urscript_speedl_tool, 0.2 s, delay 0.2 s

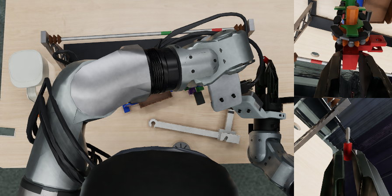R 241 640 185, 6 -6 100, 62 -78 -8, 9. L 97 590 186, -8 96 25, -95 0 -32, 20. Camera 821, 0 98 18, 100 0 0

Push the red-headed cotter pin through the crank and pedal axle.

speedl(in_tool([0.032, -0.089, -0.001, 0.40, 0.40, -0.48]), a=5) # right
rq_move(255) # right
speedl(in_tool([0.010, -0.005, -0.005, 0.01, 0.00, -0.04]), a=5) # left
rq_move(255) # left
